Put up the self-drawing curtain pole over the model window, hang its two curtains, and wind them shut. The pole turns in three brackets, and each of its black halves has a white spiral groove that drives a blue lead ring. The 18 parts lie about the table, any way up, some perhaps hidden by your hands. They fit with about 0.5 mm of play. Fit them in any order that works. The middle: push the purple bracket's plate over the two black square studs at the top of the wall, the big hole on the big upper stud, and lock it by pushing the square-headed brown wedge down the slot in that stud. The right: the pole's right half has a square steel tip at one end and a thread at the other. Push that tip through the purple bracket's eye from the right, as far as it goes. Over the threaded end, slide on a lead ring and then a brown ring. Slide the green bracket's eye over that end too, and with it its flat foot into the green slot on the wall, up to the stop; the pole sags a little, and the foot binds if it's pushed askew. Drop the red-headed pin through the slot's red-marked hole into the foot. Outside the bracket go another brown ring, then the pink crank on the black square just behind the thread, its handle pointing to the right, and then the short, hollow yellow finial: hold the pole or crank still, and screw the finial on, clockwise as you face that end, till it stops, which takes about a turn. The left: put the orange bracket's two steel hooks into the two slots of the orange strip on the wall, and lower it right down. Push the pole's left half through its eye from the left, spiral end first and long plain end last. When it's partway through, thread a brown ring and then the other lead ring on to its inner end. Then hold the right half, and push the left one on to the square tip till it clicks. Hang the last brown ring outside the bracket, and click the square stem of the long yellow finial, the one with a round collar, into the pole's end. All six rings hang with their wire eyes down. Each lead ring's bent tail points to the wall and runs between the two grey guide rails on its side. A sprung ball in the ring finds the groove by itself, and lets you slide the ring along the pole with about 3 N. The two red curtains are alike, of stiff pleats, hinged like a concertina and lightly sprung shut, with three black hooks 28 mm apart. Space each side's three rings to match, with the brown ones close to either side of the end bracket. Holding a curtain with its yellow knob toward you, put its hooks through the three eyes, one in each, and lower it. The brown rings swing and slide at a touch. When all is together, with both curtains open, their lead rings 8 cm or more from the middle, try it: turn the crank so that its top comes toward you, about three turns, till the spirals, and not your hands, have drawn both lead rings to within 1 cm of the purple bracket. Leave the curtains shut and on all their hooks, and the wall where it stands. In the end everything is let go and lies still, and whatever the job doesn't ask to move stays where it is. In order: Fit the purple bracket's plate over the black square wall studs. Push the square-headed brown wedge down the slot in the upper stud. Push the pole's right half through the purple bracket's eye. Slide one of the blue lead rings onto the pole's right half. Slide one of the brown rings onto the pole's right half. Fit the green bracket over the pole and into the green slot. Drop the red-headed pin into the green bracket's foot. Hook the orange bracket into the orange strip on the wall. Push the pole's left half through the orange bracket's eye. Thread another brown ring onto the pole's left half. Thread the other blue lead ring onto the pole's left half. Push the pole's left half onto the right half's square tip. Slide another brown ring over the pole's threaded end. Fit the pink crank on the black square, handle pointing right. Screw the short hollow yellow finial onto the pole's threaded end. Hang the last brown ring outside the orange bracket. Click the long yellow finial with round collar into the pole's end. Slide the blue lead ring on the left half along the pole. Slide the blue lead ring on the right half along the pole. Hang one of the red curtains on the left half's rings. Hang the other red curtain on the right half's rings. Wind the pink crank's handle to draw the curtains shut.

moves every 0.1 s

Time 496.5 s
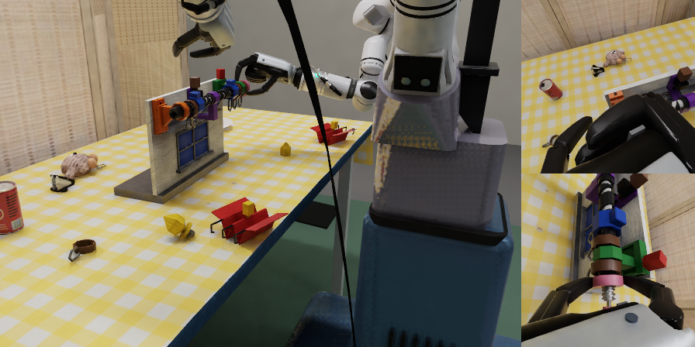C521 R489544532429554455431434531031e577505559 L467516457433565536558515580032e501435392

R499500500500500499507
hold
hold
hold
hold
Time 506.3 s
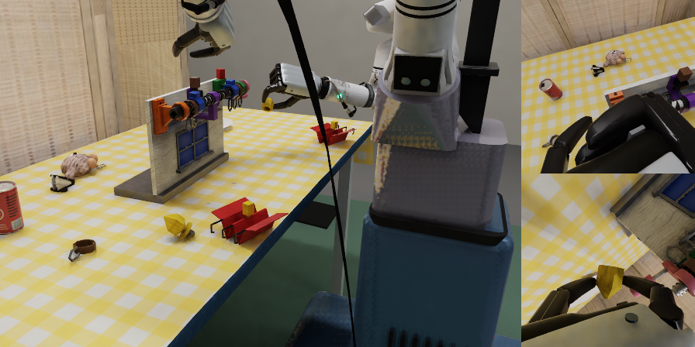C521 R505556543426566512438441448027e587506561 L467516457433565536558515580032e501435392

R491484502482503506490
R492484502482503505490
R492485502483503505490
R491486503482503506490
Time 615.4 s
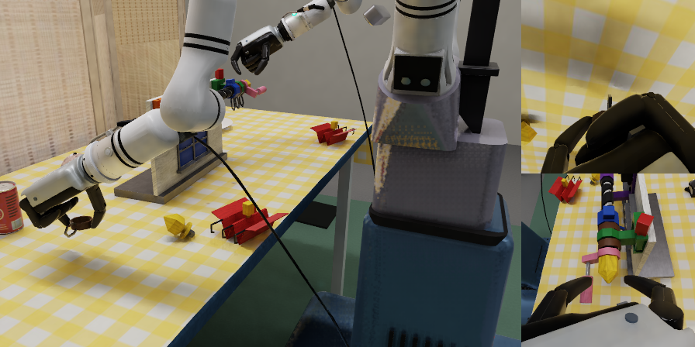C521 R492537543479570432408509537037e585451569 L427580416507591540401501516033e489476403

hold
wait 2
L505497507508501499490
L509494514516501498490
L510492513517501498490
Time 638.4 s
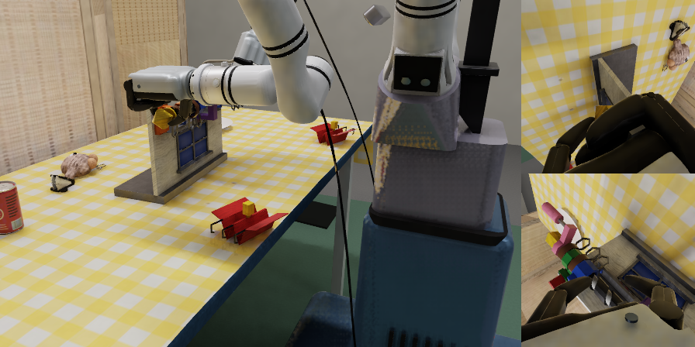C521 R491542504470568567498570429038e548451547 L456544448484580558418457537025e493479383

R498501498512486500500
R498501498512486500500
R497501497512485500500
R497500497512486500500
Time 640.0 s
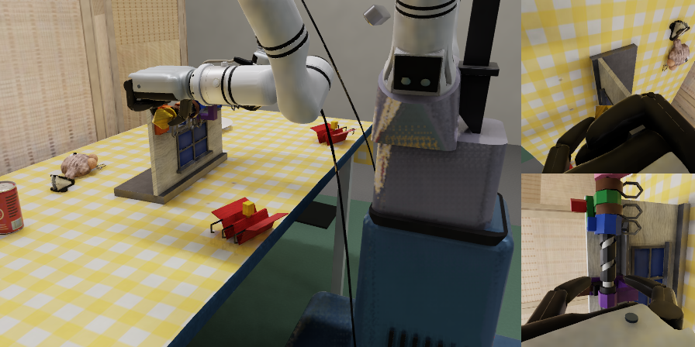C521 R486541500424531557529595488038e538450525 L456544448484580558418457537025e493479383

hold
R494502504
R489504508
R492504507
R494505505
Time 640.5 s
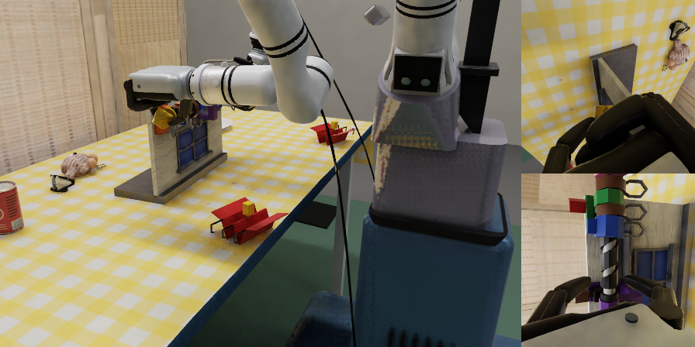C521 R482542502423531556529595488038e537452526 L456544448484580558418457537025e493479383

R493505505
R494504506
R495503505
R495503504
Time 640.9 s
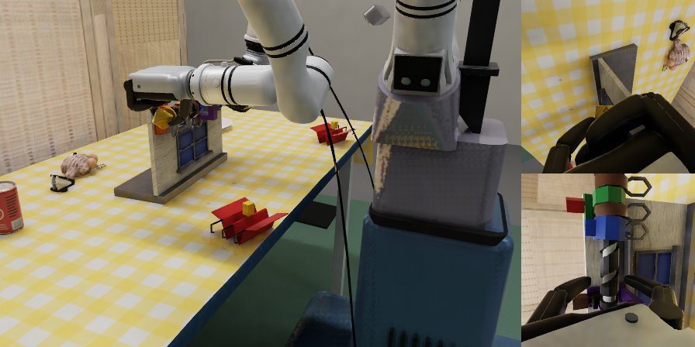C521 R480543504423531556529595488038e537453526 L456544448484580558418457537025e493479383

R495504504
R496503503
R498503502500500500487
R498503502500500500487
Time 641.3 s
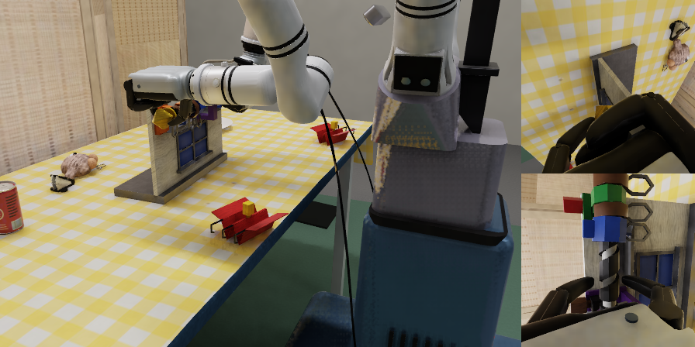C521 R478544505423531556529595488029e537454527 L456544448484580558418457537025e493479383

R499502502500500500471
R499501501500500500476
R500501500500500500483
R500501501500500500483
R500501501500500500483
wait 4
R500500500500500497490 L500500500501500503490
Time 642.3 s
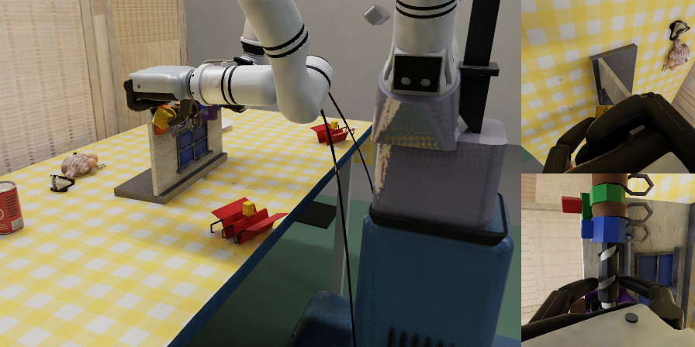C521 R478544506423532556530595488021e537454527 L456543448483579559418456536025e493480383

R500500500499500494490 L501500501501501505490
R500500500498501493490 L501501501501501505490
R500500500498501493490 L500501501501500506490
R500501500500501499490 L500501501500500501490
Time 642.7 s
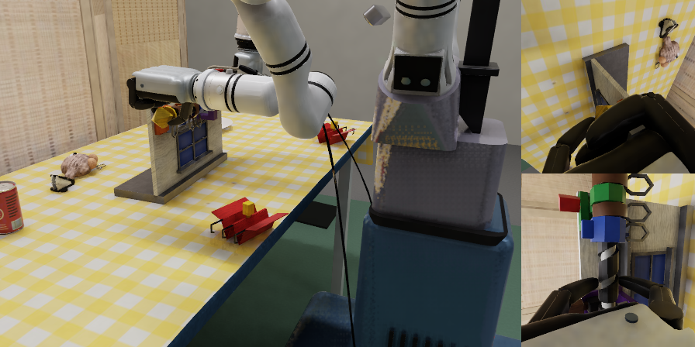C521 R478544506427539556538591485021e536456526 L457543449478577560421450536025e493484384

R501501500502501505490 L501501501498500495490
R500500500503499507490 L500500501497500493490
R500500500503499506490 L500499501497500493490
R500500500503499506490 L500499501498500493490
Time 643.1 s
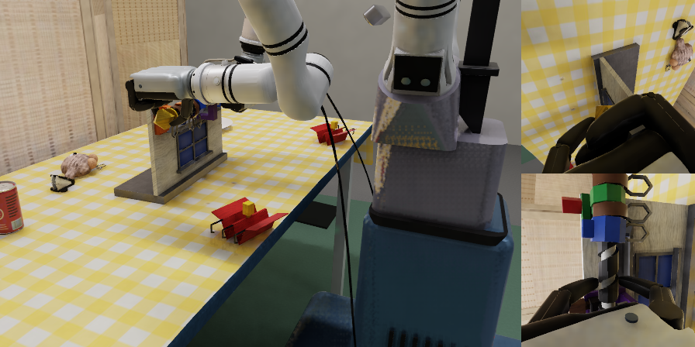C521 R478544505424531557529595488021e537454526 L457544449486581557417459538025e492478384

R500500500503499507490 L500499501498500494490
R500500500503499507490 L500500501497501494490
R500500500503499506490 L500499501497501493490
R500500500501499501490 L499498501499500499490
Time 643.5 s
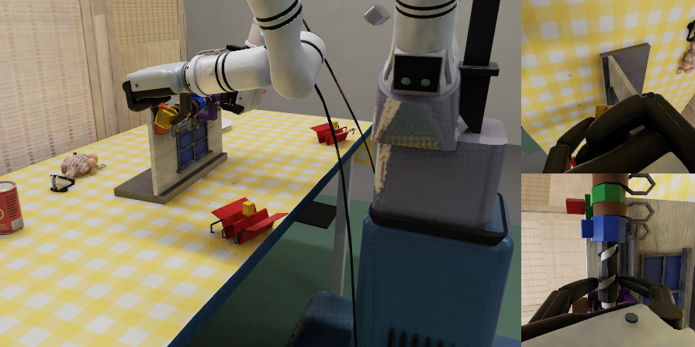C521 R478544506421522558521597492021e537453525 L457544450493584554414467539025e492472385

R500500500499499496490 L499499501502500505490
R500500500498500493490 L501501501503500507490
R500500500497501493490 L501502500502500507490
R500501500497501493490 L501501501503500506490
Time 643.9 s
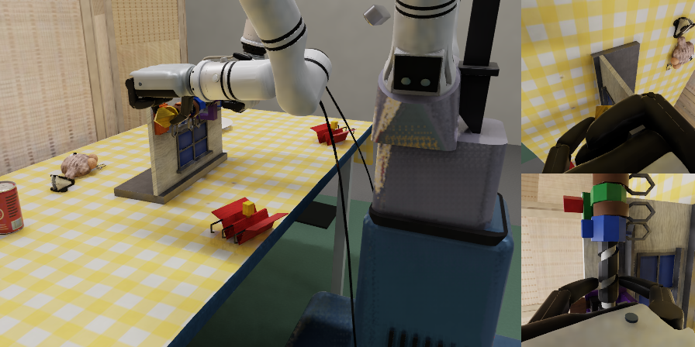C521 R478544506423531556530595489021e537454526 L457543450485581557418458538025e492478385

R500500500498501493490 L501501501503500506490
R500500500498501494490 L501500501502500507490
R500501500497501494490 L502500501502500507490e506520496
R500501500499501499490 L502501502501500501490e503506495
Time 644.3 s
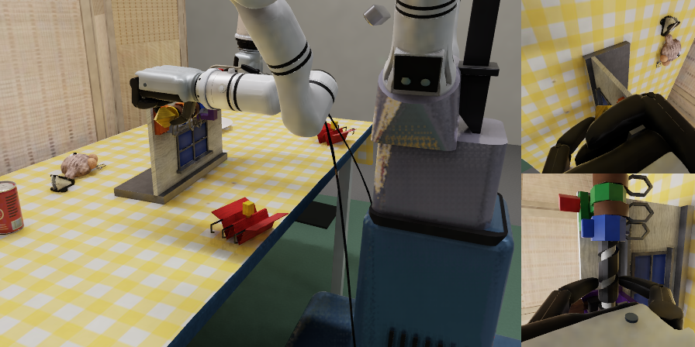C521 R478544505426539556537592486021e536456525 L457544450478578559421450537025e493484384

R500500500502501504490 L501501502499500495490
R500500499503499507490 L501500502498501493490
R500500499503499507490 L501500503498501493490
R500500499501499501490 L502500504497500493490
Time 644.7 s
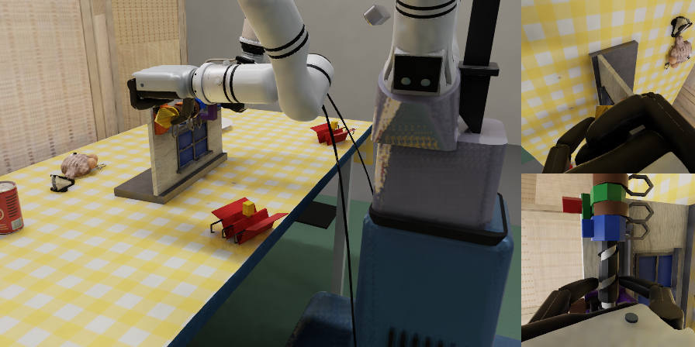C521 R478544506424532557530595488021e537454526 L457544451485581557417458538025e493480384

R499500498498499495490 L503500505497500493490
R500500498500500502490 L503500506501501501490
R500500498503501510490 L502500505504501510490
R499500497503498507490 L503501503503501507490
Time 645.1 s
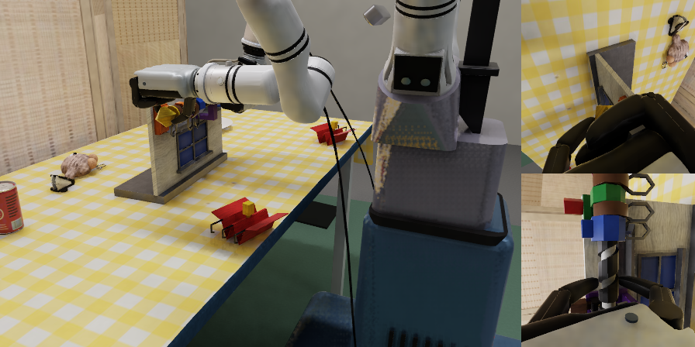C521 R478544506423527558526596490021e537453525 L457544452482580558419455537025e493482385

R499500497501498502490 L503501503
R499500498 L502499502
R499500498 L502500502
R500500498 L502500502
R500500498 L502499502
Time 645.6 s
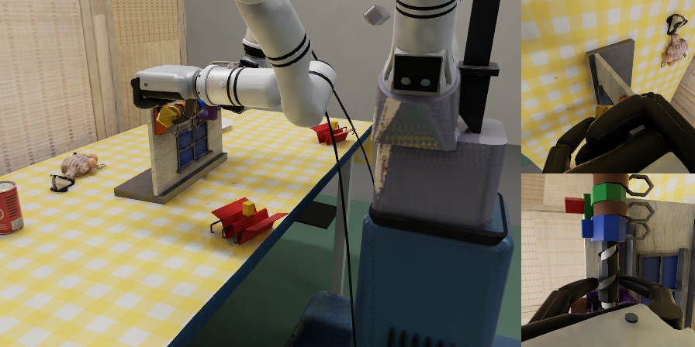C521 R478544506423526558525596490021e537453525 L458544452481579558419454537025e493483385

R499500497 L502500502
R499500497 L502500502
R499500498 L502500502
R500500498 L502500502
R500500498 L502500502
R499500498 L501500502
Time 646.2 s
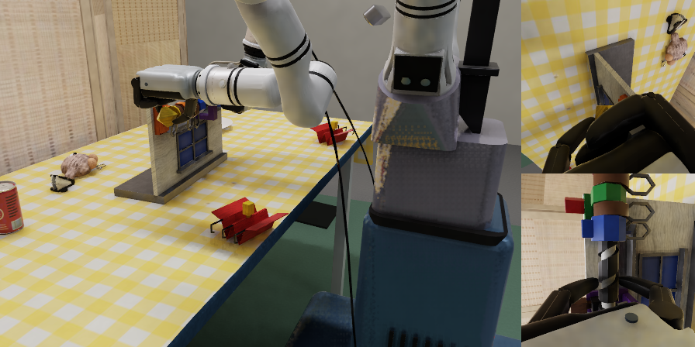C521 R478544506423526558525596490021e537453525 L458544453481579558420454537025e493483385

R499500497
R499500498
R500500498
R500500498
R499500497
R499500497498500494490 L501500503498500494490
R499500497495499487490 L502500504495500487490
R499501496498501499490 L502499503499500498490
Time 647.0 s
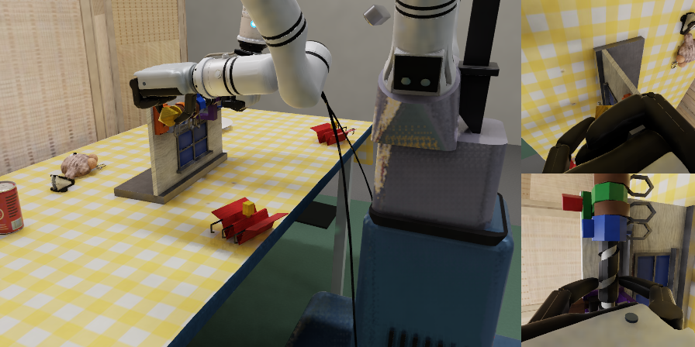C521 R478544506425534557533594488021e536454525 L458543454488582556416461538025e492478386

R499500496503502513490 L501499503504500512490
R499500496502497506490 L502502502503500506490
R499500496498496495490 L503501502499500495490
R499500496497500496490 L502499502498501495490
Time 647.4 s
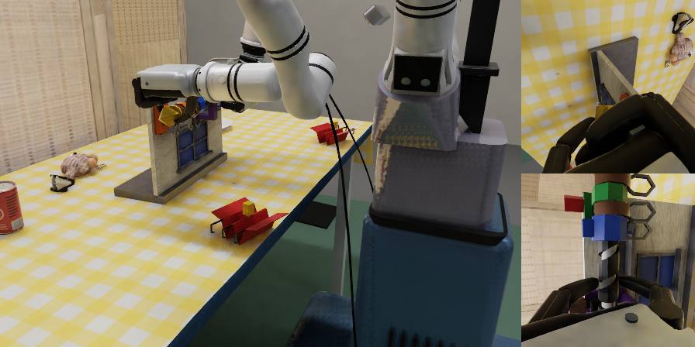C521 R478544506423530557529595490021e537453525 L458544454484581557418457537025e492482386

R499500496 L501499502
R499500496 L501500502
R499500496 L501500502
R499500496 L501500502
R499500496 L501500502
R499500496 L501500502
R499500496 L502500502
R499500496 L502500502
R499500496 L501500502
R499500496 L501500502
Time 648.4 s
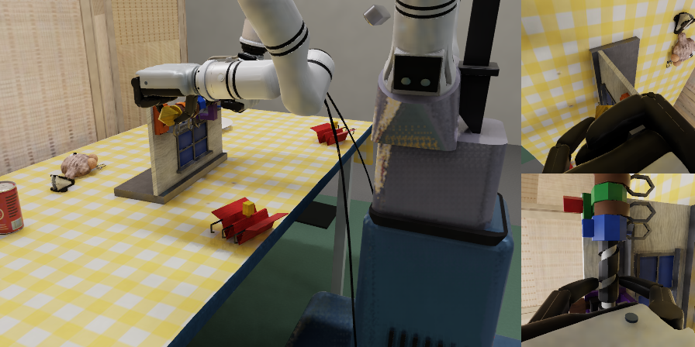C521 R478544506424530557530595489021e536453525 L458544454485581557417458538025e492480386

R499500497 L502500502
R499500497 L502500502
R500500497 L500500499
R500500498 L499500496
L499500495
L499500496
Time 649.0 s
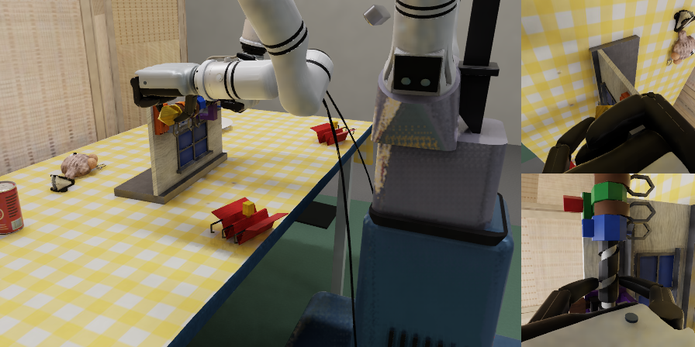C521 R478544505424530557529595489021e536453525 L458543454486581557418458539025e492480385

L499501496
L499501496
L499501496
L499501496
L499501496
L499501496
L499501497
L499501497
L499501496
L499501496
L499501496
L499501497
R500500499500500500514 L499501497500499500514
R500500499500500500506 L500500498500500500508
R501500498500500500523 L500499497500500500526
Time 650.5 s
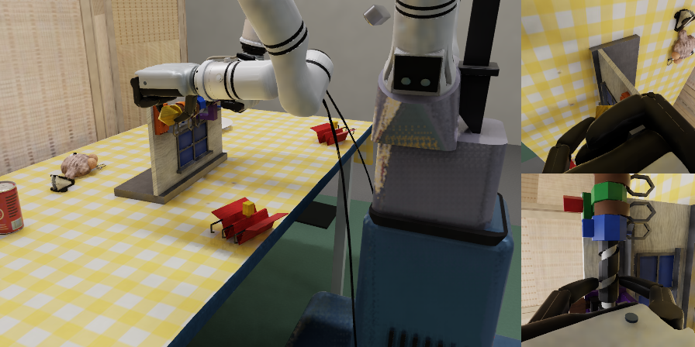C521 R478544505424530557529595489025e536453525 L459543454487580558418458539029e492480385

R503499497500500500521 L500498496500499500522
R503499499500500499511 L497498495499498500512
R501499502 L496499494499498501505
R501499504 L496500495
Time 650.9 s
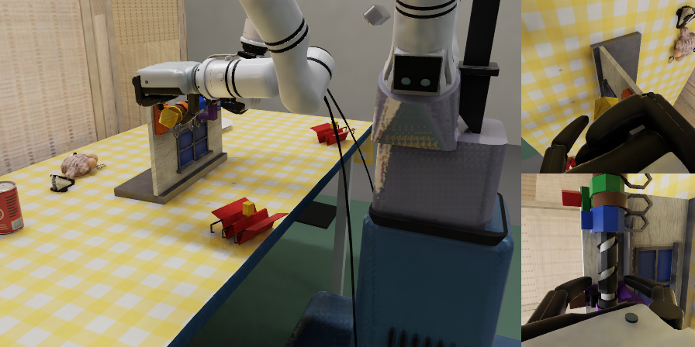C521 R478544503423531556529595488036e536453524 L459543454487580558418459539041e492479385

R501499505 L496500495
R501499505 L496500495
R501499505 L496500495
R501500505 L496500495
R501500505 L496500495
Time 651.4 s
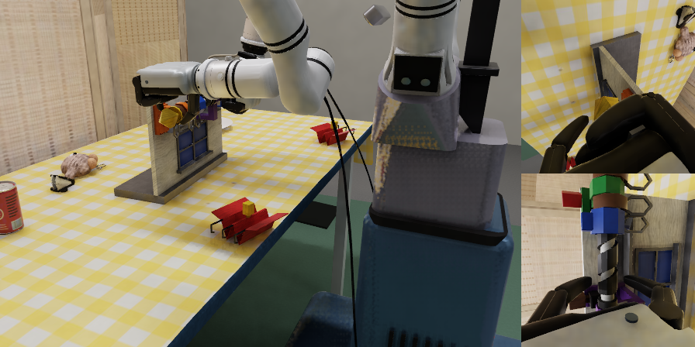C521 R478544503423531556530595488036e536453524 L459543454487580558418458539041e492479385

R501499504 L496500495
R501499503 L497500496
R501500503 L499500497
R501500503 L499500498
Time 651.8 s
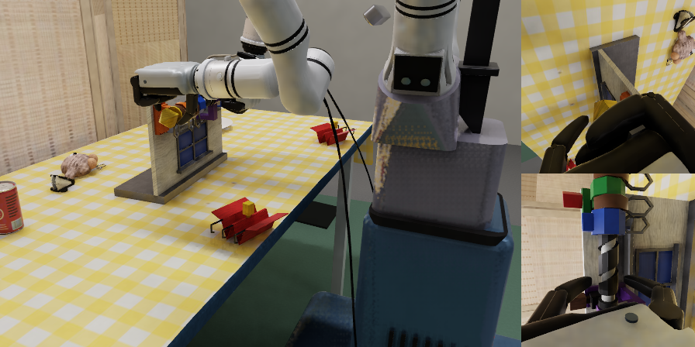C521 R478544504423531556530595488036e536453524 L458543453486581558418458539041e492479385

R501500503
R501500503
R501500503
R501500503
R501500502
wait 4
R505498498 L501495497
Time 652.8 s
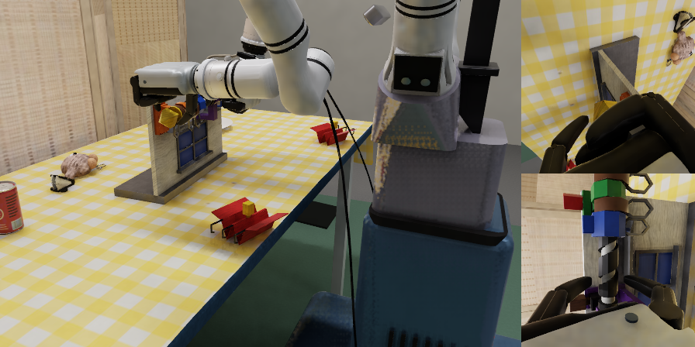C521 R479544504424531557530595488036e537453524 L458543452486581557418458539042e492479384

R509496494 L502490493
R510495491 L502488492
R509496491 L502489493
R507496492 L502490495
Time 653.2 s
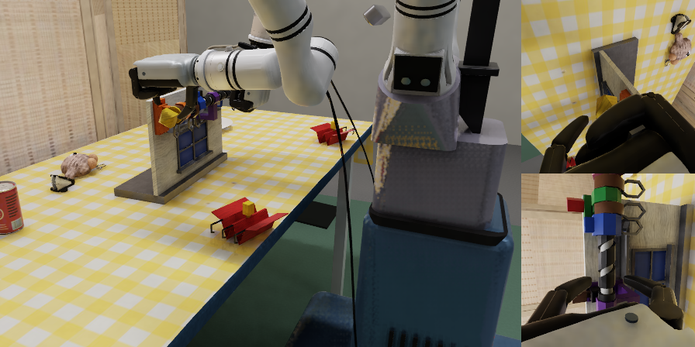C521 R483542502424531557530595488036e537451524 L459539449486581557418458539042e493475382

R505496494 L501491496
R504496495 L501492496
R505497495 L502493496
R505497494 L502494497
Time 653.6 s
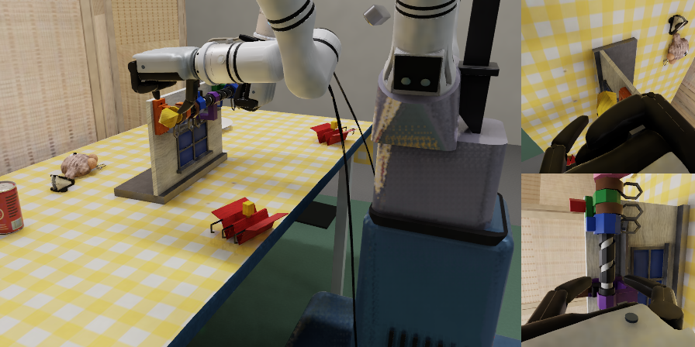C521 R486541500424531557530595488037e537449523 L459536447486581557418458539042e493472380

R504497494 L501494497
R501497496 L501496499
R500498498 L501498500
R499499498
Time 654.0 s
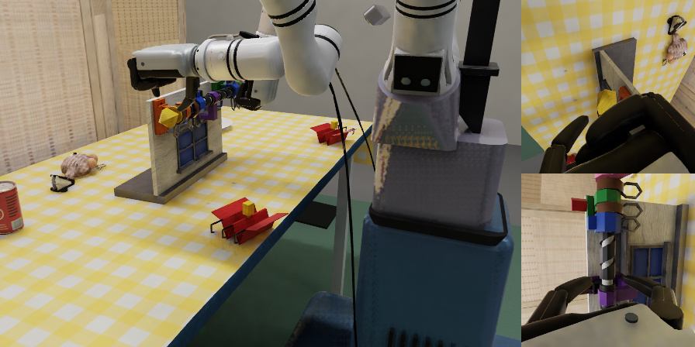C521 R486541499424531557530595489037e538449523 L460535447486581557418458538042e494471380

R499499498
hold
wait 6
R504490504 L493495513496498501500
R507479509 L486491525492495502500
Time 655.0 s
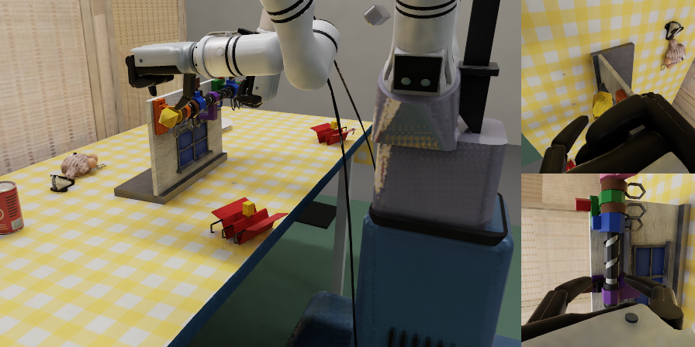C521 R487538500424531557530595489037e539447524 L457534449483583552417459538042e492470383

R508474512 L486487536493495502500
R505484508 L493493524497498500500
R507481509 L500497522494498498505
R511473513 L502500523488495497505
